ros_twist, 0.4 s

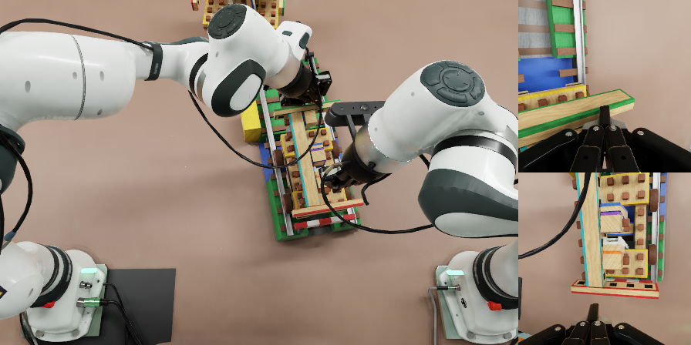R 147 -127 319, -3 22 -98, 17 -96 -22, 0. L 375 -111 262, 9 -54 -84, 15 -83 54, 0. Camera -93 19 1035, 35 1 -94, 0 -100 -1

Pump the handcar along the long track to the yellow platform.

right_twist: {linear: {x: 0.000, y: -0.005, z: 0.000}, angular: {x: -0.01, y: 0.00, z: 0.01}}
right_gripper: {position: 0.000}
left_twist: {linear: {x: -0.001, y: 0.000, z: 0.001}, angular: {x: 0.00, y: 0.00, z: 0.00}}
left_gripper: {position: 0.000}
